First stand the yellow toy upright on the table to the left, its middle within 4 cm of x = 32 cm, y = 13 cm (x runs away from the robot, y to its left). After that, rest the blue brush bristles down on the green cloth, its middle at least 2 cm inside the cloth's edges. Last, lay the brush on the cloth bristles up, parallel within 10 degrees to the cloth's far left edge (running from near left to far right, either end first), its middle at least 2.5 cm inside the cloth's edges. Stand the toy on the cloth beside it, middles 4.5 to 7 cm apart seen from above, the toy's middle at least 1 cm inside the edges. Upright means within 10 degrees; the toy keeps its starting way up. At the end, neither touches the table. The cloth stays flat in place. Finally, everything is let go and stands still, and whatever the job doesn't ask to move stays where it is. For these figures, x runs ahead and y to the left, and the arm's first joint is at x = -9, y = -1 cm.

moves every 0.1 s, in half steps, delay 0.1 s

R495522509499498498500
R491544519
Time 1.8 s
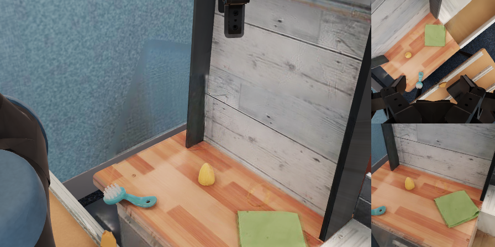C533 R515545374504600500501500400085

R481588537499494494500
R472626551500490491500
R469656564500488489500
R466676572501486487500
R467686580501486487500
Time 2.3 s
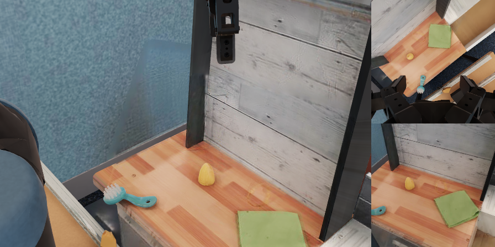C533 R513557380508600501505500400085

R470692585501486487500
R476698589501486487500
R480700594500486485500
R486704598502486484500
R489706601502486484500
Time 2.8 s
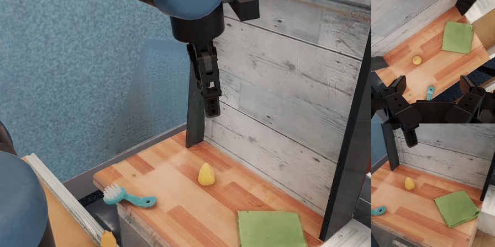C533 R510585394516599502512500401085

R491682589502488484500
R492658576501490487500
R491612550500494491500
R490572528
R492542512
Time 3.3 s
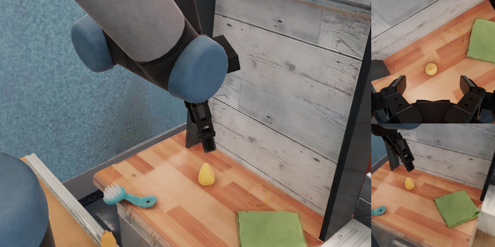C533 R510610407523597505518500402085

R493522503
R493514499
R495508498
R494506496
R497504497
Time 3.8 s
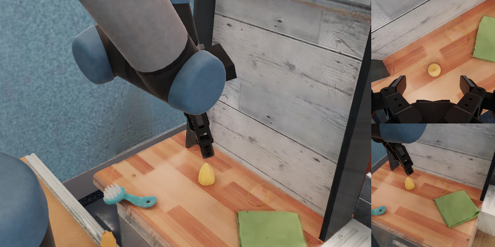C533 R510614408524597505519500402085

hold
hold
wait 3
R503514501500500500493
R506530499500500500493
R512562501500500500478
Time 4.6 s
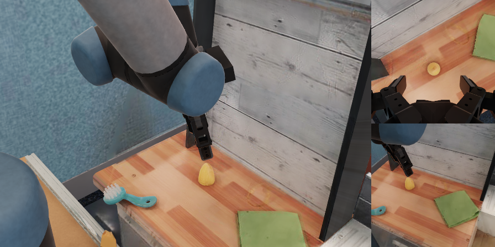C533 R509615408524597505519500402085

R516588502500500500478
R518598501500500500476
R518598501500500500478
R515576500500500500487
R511556500500498500493
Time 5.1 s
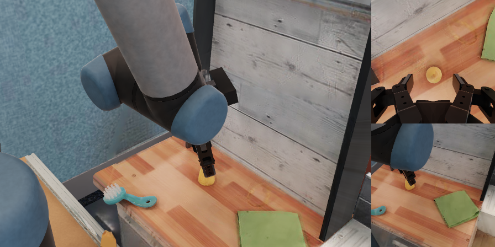C533 R511626408524597504518500402060

R506536499
R504520500
R503512501500498500460
R502506499500500500460
R502502499500500500460
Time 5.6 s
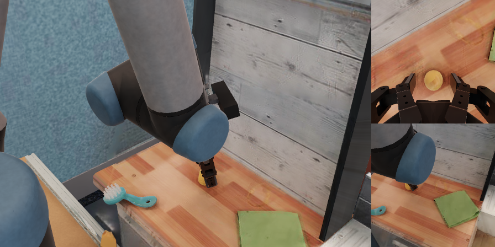C533 R512632408524597504519500402056

hold
R502500499500500500460
R502500499500500500469
R500500500500500500471
R500500500500500500471
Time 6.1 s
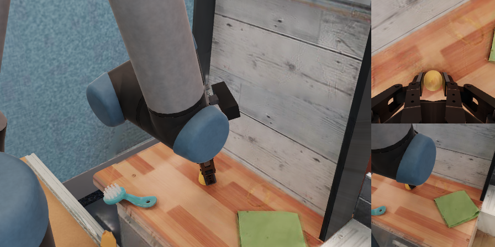C533 R512632408524597504518500402029

R500500500500500500471
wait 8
R497486503
R494474507
R479470531
R462468554
R463490555
R467510549
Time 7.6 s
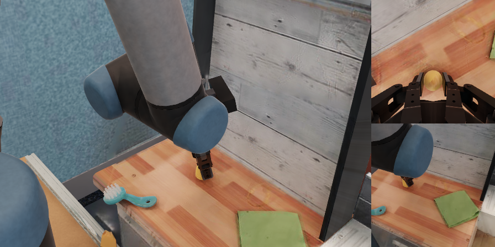C533 R510630411523597504519499402029

R478518536
R488520523
R495514513502500499521
R499508507502500499521
R501502506502500499521
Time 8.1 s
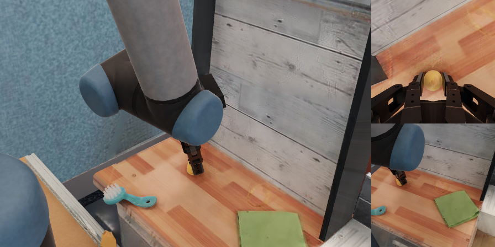C533 R507632415524597504519500402029

R500500504500500500521
R499500503500500500519
hold
hold
hold
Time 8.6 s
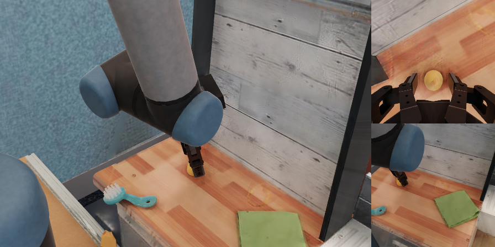C533 R507632416524597504519500402050

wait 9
R496480500
R491460500
R467434490502504495500
R446412482501508488500
R405416463504516474512
R369424446505524461512
R337442432504532450521
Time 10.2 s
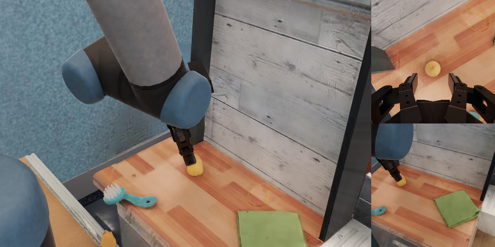C533 R501623414528596504516499401050

R320456422506536443521
R308468416503538437522
R304476411502540436519
R325484419500534441517
R349488429501528447514
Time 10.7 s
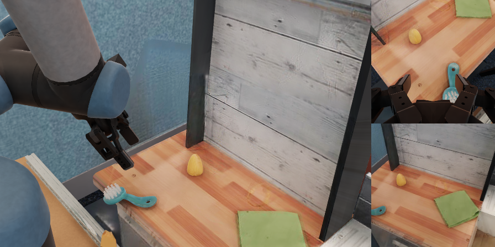C533 R473617403554584496496498400074

R396490452500518461508
R434492470502510475500
R465494485501506487500
R482496493501502493500
R492498497
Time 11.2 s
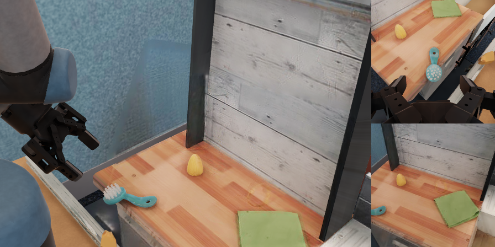C533 R458615396568573490486499401084

R496500500
hold
hold
hold
hold
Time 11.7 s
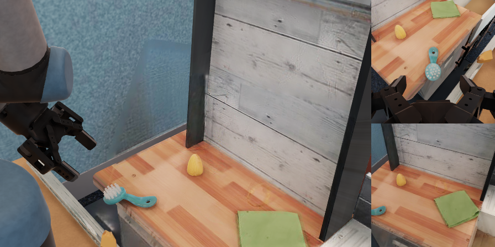C533 R457615396569572490486500401084

hold
R511512500499500498494
R519524498499500498494
R537546495498502495480
R551566491498502490480
R557576490498502490476
R558578488497502488477
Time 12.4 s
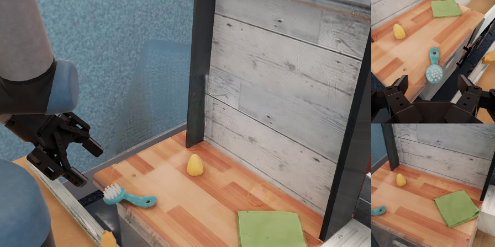C533 R461620396570570490485500401074

R552570488497500493484
R543560488497500493489
R533546490498500496494
R525534491
R516522493
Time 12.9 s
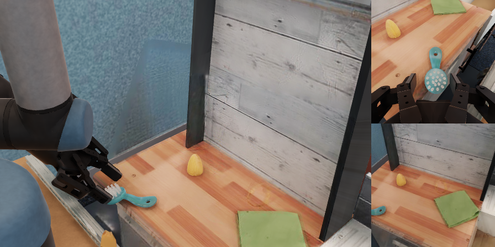C533 R468630395573567489485500401053

R510512493
R506506493497500499460
R504504494497500499460
R502502495497500499460
R502502495
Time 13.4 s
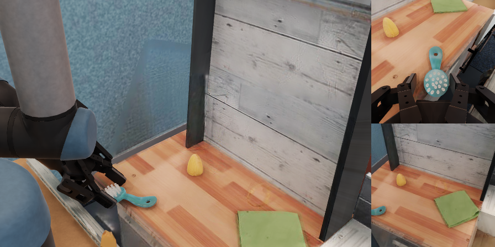C533 R469632395573567489485500401048

R500500496498500501460
R500500496498500501463
R500500496498500501463
R498500496498500501463
hold
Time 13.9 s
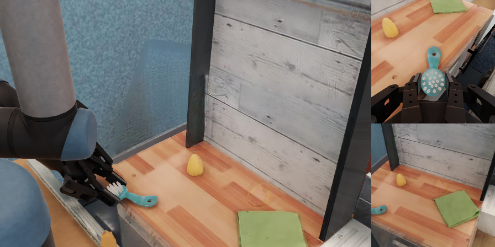C533 R469632395574567489485500401037

hold
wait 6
R509486496496496502490
R516470493492492501490
R538446488479482503490
R556424482467472504490
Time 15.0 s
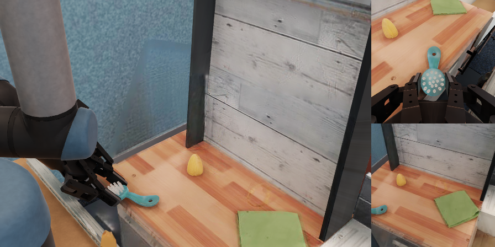C533 R470631394574567488486498401037

R577422475439454505490
R592426471415440505490
R603438466389428507490
R612450462371418510490
R616458460358416514490
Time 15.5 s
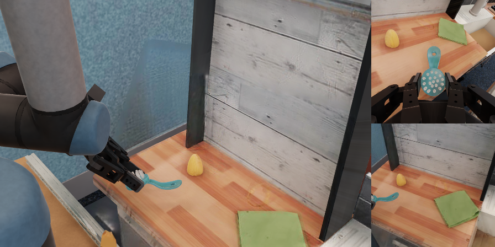C533 R482621391576564484510465407037

R621462458347414519490
R629468455338414525490
R639472453327414530490
R648476449319416535490
R660480446309418542490
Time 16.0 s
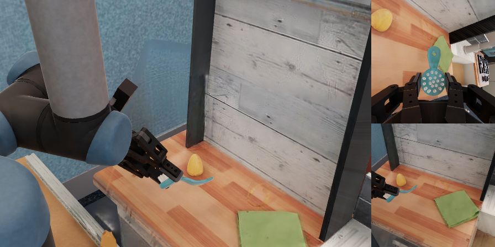C533 R497616386579556474541421456037

R671484443299420549490
R677488440297424554490
R657490445318436549490
R668494440309440557490
R672494438304444561490
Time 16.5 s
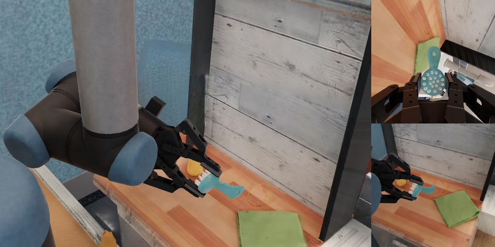C533 R512614382581546464555420523037

R652496442324454557490
R644508444333460558490
R637518444340466559490
R612528451368474549490
R587536460395482539490
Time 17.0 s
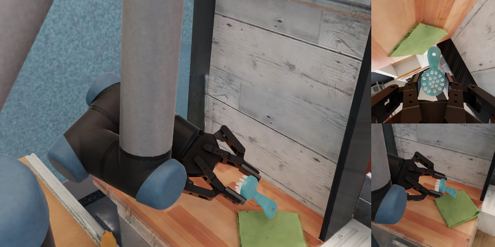C533 R528614377581535454558461572037

R558538473425486533490
R530536485454492524490
R504534500478496520490
R487532510495498518490
R477536517504498518490
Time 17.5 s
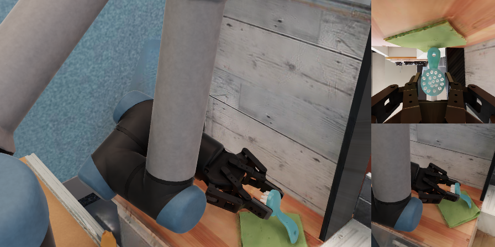C533 R536619374580530447555499583037

R470540522511500519490
R470544522513500520490
R471546519515500520490
R475544518512500519490
R478542514512500517490
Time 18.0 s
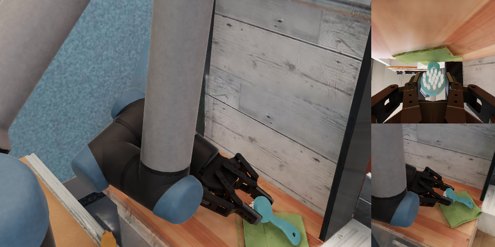C533 R533625376576539449555501583037

R483532512510500513490
R489524509508500509490
R492514506505500507523
R495508504503500503523
R497504503503500501523
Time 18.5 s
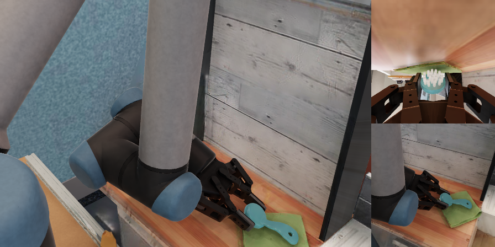C533 R530630377574546451555501583037

R497502503503500501523
R499500503503500501522
R499500503502500499507
hold
hold
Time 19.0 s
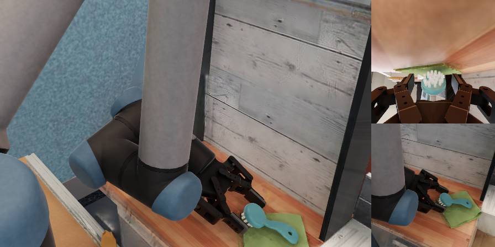C533 R530630378573547451555501583060

hold
hold
hold
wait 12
R500500500501500502460
R500500500501498502460
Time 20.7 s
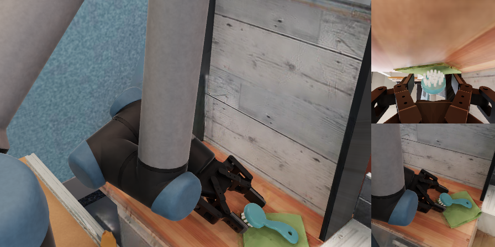C533 R530630378574547451555500583060

R500500500500500500460
hold
R500498500500500500460
R499500498500500500463
R500500500500500500463
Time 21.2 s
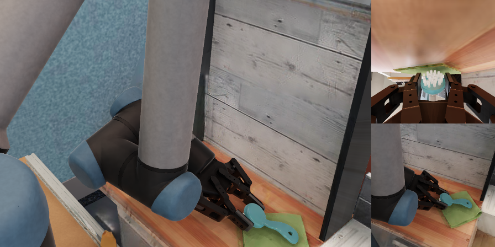C533 R530630378574547451555500583037

R500500500500500500463
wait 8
R500480500505502498490
R500462500512506497490
R501436497532514488490
R505414496550522480490
R511418491581536465490
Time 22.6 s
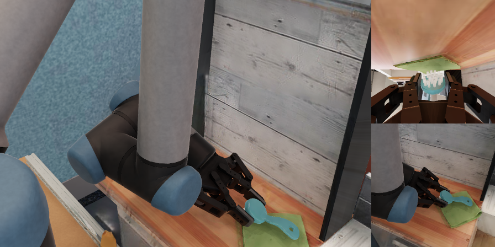C533 R530626378573548452557495582037

R518428486608546453490
R522444481632556447490
R528456479648564444490
R529464476656570447490
R532468477662576451490
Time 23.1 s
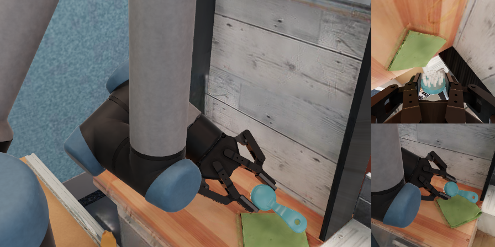C533 R533617375575555463566443549037

R532474477664580457490
R532478477665584463490
R532484477666588469490
R531486476664590476490
R531490476664594485490
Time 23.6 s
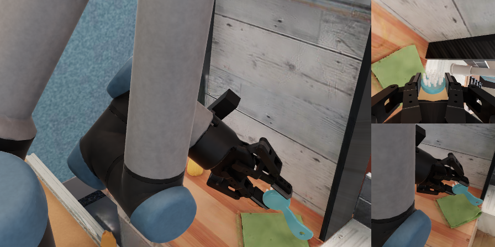C533 R538613371576562482552425460037

R529494476664594492490
R526504480645586498490
R523514483627576501490
R517524488589554503490
R509532492556534504490
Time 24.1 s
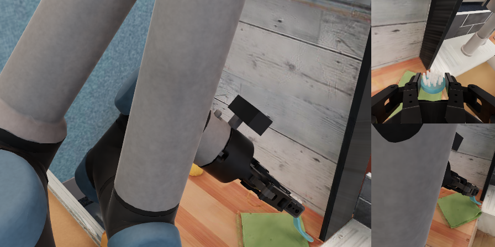C533 R542614368575566499516480403037

R498532495531520506490
R488530497516510511490
R473530499507504516490
R462534499502502525490
R455540498500502530490
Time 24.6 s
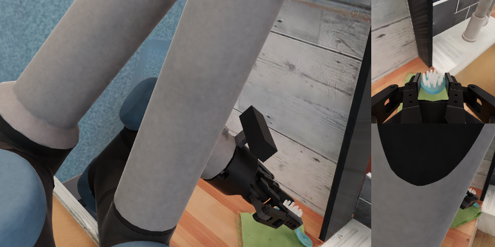C533 R541618367572569503505499400037

R454544498500502535490
R454548498501502537490
R455552498499500538490
R462552499499500533490
R467552499500500530490
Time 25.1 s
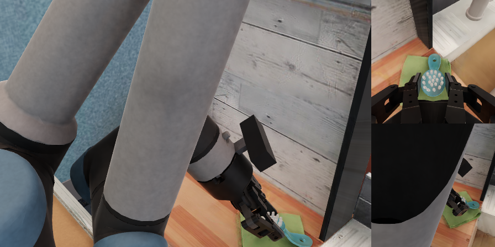C533 R535624367559580502505499400037

R476542500501500522490
R485532500500500515490
R491520500501502508521
R496512500500502504521
R498508501501502502521
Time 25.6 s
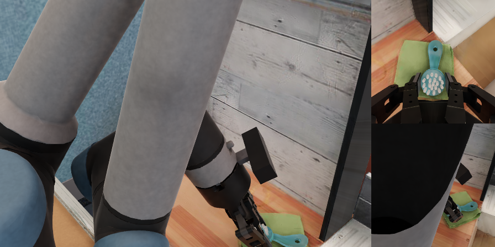C533 R532630367550586502505500400037

R500504500500500500521
R500504500500500500519
hold
hold
hold
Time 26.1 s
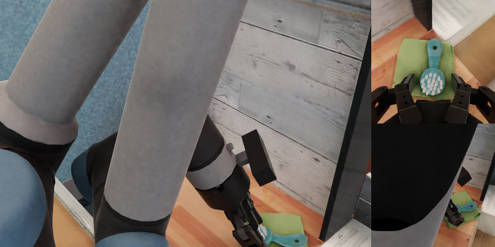C533 R531631366550587502505500400058

hold
hold
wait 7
R496480500501500506500
R491460500500500511500
R476434515498492520500
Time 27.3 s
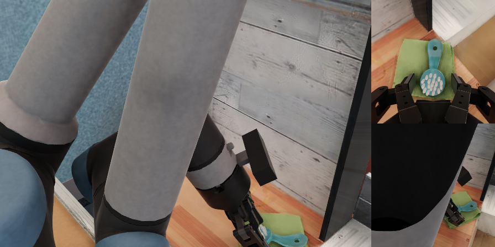C533 R531630367550587502505500400057

R460414528499484527500
R437418571495462528509
R419426610494442527509
R404442649493422525516
R395456675493408523516
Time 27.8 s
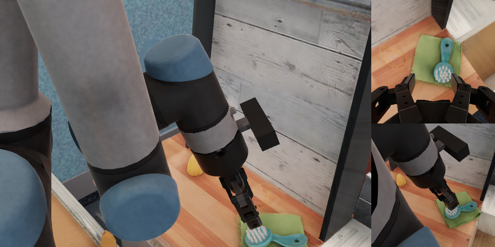C533 R525620374538592507518500402060

R389464690492400521518
R386470698491394519515
R397474678489406516513
R410480655490418513512
R436486609492442508506
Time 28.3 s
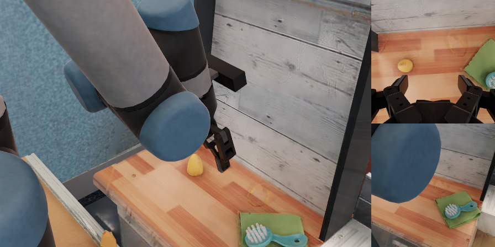C533 R510614401522596517563500422080

R458492569495464504500
R475498537497480503500
R486500519499490503500
R493502510
R495502504
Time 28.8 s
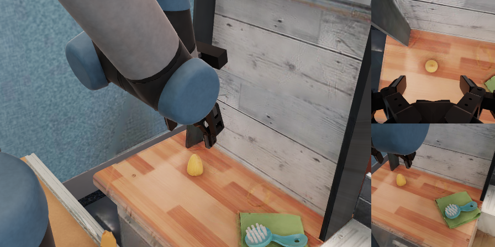C533 R504613412516597519577500436085

hold
hold
hold
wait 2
R505518502500500500493
R507534506500500500493
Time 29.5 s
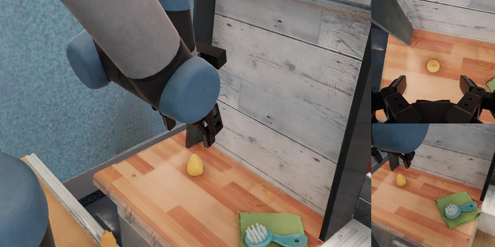C533 R504613412515597519578500437085

R512566512500500500479
R516594517499500498479
R515604520500500500476
R514608518500500500479
R510586513500502500487
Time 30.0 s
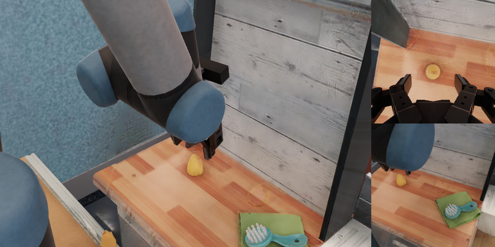C533 R506623414515597519578500437066

R508562509500502500492
R505538507
R504520505
R503510503499502498460
R503504501501502497460
